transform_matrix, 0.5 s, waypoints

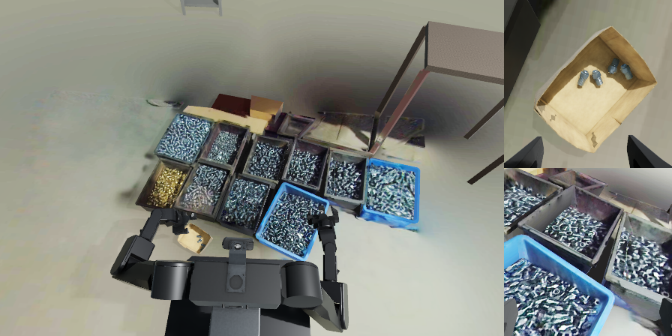R 423 -378 336, 93 -1 -36, 9 -96 27, 99. L 352 307 197, 7 -31 -95, -97 -24 1, 59. Camera -160 -41 1577, 55 1 -84, 4 -100 1
right matrix: 0.345 0.094 0.934 0.423 0.287 -0.958 -0.010 -0.378 0.894 0.272 -0.357 0.336; gripper: 0.099
left matrix: 0.229 -0.971 0.069 0.352 -0.921 -0.239 -0.306 0.307 0.314 0.007 -0.949 0.197; gripper: 0.059

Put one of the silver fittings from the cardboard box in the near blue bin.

right matrix: 0.345 0.094 0.934 0.423 0.287 -0.958 -0.010 -0.378 0.894 0.271 -0.357 0.336
left matrix: 0.596 -0.800 0.070 0.329 -0.791 -0.600 -0.120 0.269 0.138 0.016 -0.990 0.125; gripper: 0.027
